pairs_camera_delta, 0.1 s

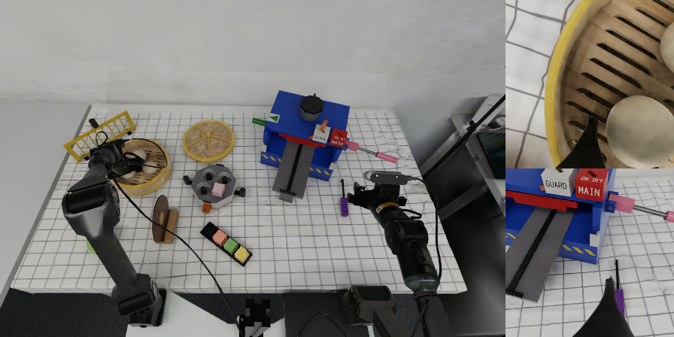R 316 52 754, 3 -36 93, 100 6 -1, 51. L -463 12 1013, -14 25 96, 94 -27 21, 66. Camera 910, 2 -55 -84

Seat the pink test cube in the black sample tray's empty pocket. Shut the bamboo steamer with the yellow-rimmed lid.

R: position x=-68 y=+0 z=+27 rotation rx=-3.3 ry=-4.7 rz=-12.6 grip=+1 | L: position x=+0 y=-1 z=-4 rotation rx=+0.0 ry=-0.2 rz=-0.3 grip=+2
